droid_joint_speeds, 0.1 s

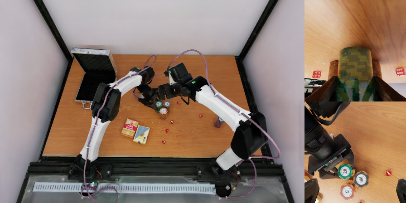R joints 35 90 78 -41 2 13, 348 -71 197, 51 31 -80, 39 -91 -11, 89. L joints -30 138 113 -65 39 -90, 347 -21 42, -31 -54 -78, 87 -50 0, 40. Camera -178 1 952, 52 1 -85, 0 -100 -1

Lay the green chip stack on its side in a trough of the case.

[0.00, 0.00, 0.00, 0.00, 0.00, 0.00, 0.00, 0.13, -0.22, 0.19, -0.61, 0.00, 0.16, 0.69]
